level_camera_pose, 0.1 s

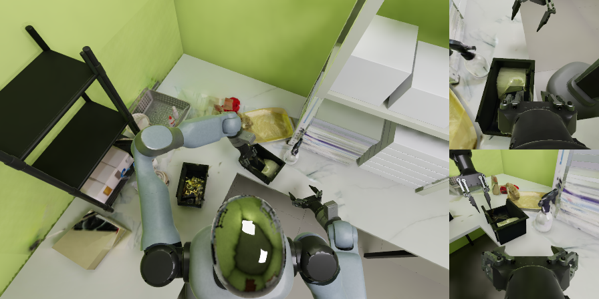R 357 1092 321, -27 60 75, 95 2 32, 103. L 156 1093 432, 43 85 -31, -58 0 -82, 41. Camera 1205, 1 90 43, 100 -1 0
R589773330473560575595502532103 L539773358543585469442500418041

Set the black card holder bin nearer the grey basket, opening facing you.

L540774357542585468439500421041
